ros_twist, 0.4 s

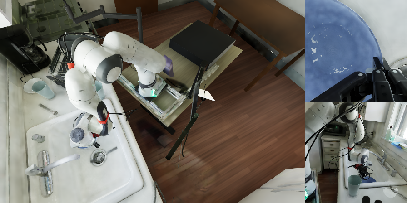R 531 5 -124, 1 -18 -98, -24 95 -18, 4. Camera 408 464 904, -34 -34 -87, -71 71 0

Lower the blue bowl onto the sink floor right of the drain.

twist: {linear: {x: 0.001, y: 0.001, z: 0.000}, angular: {x: 0.00, y: 0.00, z: 0.00}}
gripper: {position: 0.000}
